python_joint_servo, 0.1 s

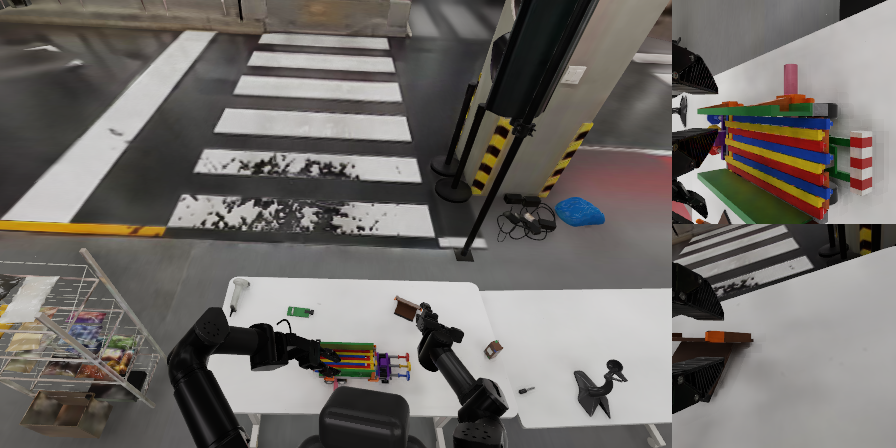R joints -37 -30 46 -60 -158 -27 -17, 653 -355 66, 73 -9 -68, -63 32 -71, 34. L joints -101 37 -144 -101 -114 8 18, 383 26 161, -2 -71 -70, 100 -3 0, 32. Camera -95 78 1398, 69 -4 -72, -2 -100 3
right.servo_j([-0.647, -0.520, 0.802, -1.043, -2.763, -0.479, -0.297])
right.gripper.move(0.034)
left.servo_j([-1.762, 0.647, -2.512, -1.756, -1.995, 0.148, 0.312])
left.gripper.move(0.032)

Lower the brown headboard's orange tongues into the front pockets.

right.servo_j([-0.666, -0.497, 0.798, -0.978, -2.759, -0.449, -0.290])
right.gripper.move(0.033)
